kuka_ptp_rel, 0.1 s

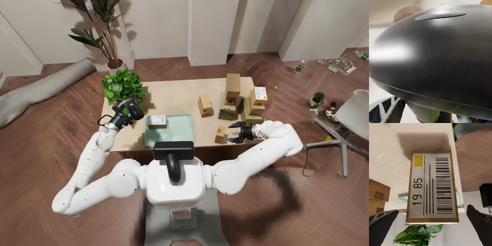R joints 24 -29 -86 -76 -98 43 -52, 369 -312 120, 23 79 -57, -96 28 0, 81. L joints 131 -29 -117 -120 -1 -21 0, 440 257 355, 84 -53 9, -19 -45 -87, 49. Camera -199 -46 1256, 49 1 -87, 0 -100 -2

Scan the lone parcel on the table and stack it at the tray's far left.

R: PTP_REL {A1 -1.53, A2 0.14, A3 2.20, A4 -0.36, A5 -1.69, A6 -1.04, A7 1.28}
R: GRIP(82.0)
L: GRIP(4.6)
